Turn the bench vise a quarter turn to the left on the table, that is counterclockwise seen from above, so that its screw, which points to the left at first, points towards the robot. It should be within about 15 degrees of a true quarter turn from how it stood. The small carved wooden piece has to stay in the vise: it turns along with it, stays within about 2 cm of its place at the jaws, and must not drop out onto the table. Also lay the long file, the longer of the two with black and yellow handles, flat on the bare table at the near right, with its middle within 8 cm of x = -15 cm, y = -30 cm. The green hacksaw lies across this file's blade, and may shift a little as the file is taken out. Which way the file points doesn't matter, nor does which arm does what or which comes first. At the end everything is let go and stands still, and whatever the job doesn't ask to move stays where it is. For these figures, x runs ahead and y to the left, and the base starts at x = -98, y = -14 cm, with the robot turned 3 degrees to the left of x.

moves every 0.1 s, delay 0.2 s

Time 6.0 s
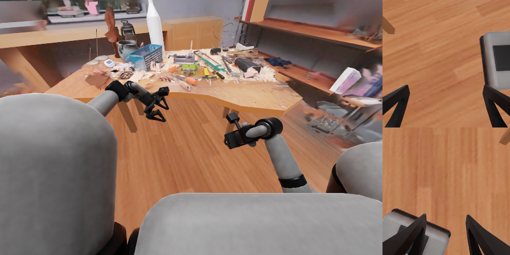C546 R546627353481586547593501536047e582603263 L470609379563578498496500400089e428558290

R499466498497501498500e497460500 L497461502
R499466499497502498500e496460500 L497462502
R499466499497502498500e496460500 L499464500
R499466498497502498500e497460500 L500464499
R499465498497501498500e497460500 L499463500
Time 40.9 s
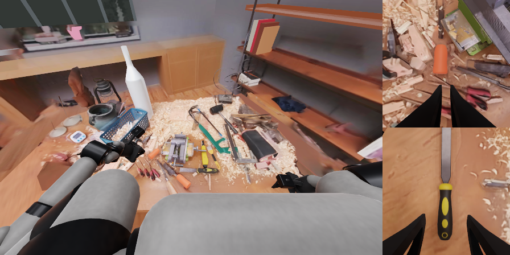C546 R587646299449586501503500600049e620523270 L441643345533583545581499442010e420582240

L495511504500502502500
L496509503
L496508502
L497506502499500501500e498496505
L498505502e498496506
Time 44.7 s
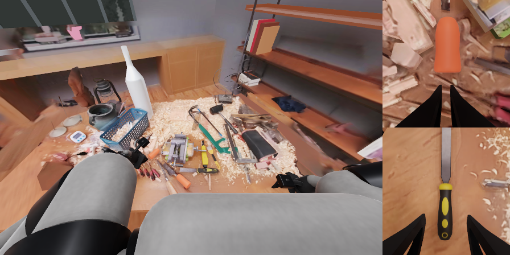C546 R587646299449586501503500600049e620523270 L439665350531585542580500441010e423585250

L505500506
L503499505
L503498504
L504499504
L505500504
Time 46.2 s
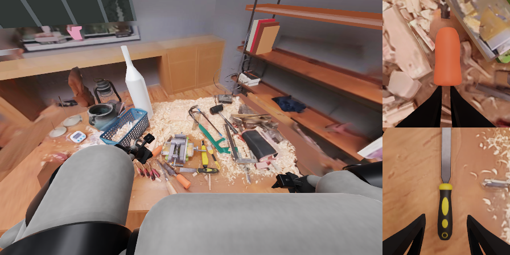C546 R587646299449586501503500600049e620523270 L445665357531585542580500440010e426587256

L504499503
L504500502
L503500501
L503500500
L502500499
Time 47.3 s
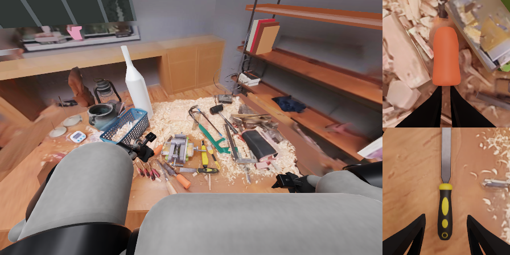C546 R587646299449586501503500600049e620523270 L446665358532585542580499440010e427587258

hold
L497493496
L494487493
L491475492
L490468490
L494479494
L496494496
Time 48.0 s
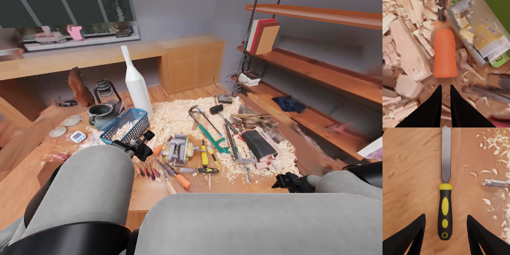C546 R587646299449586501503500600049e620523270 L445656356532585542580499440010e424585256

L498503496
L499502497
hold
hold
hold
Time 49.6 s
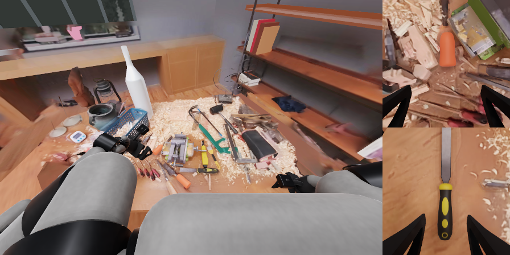C546 R587646299449586501503500600049e620523270 L442644353531585543581501441088e419580251

L502497500
L503498500
L502498501
L501497501
L501498500
L501498500
hold
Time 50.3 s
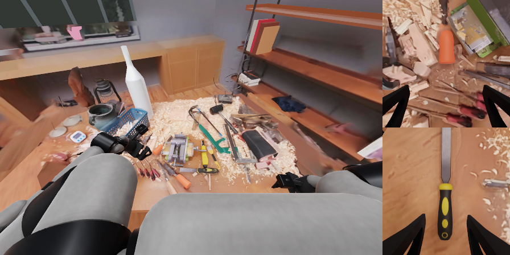C546 R587646299449586501503500600049e620523270 L442644352531585542581500441089e418580250

hold
hold
hold
hold
hold
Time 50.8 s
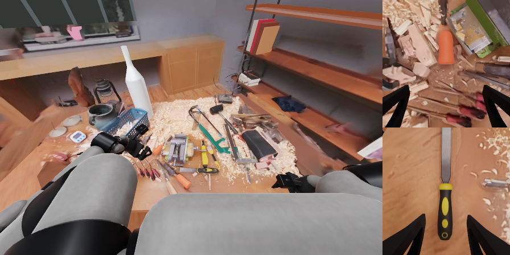C546 R587646299449586501503500600049e620523270 L442644352531585542581500441089e418580250

hold
hold
hold
hold
hold
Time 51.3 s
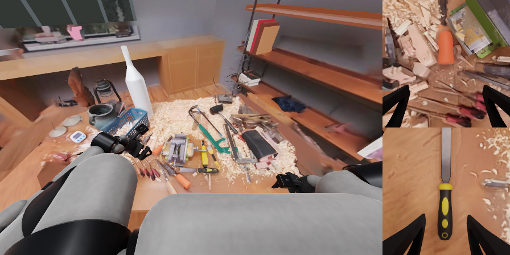C546 R587646299449586501503500600049e620523270 L442644352531585542581500441089e418580250

hold
hold
hold
hold
hold
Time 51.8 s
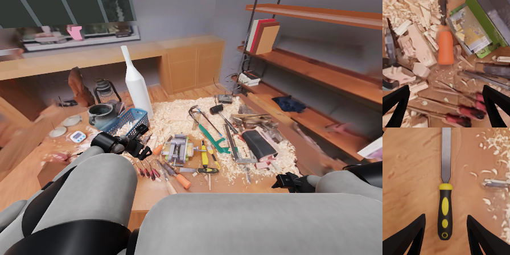C546 R587646299449586501503500600049e620523270 L442644352531585542581500441089e418580250

done
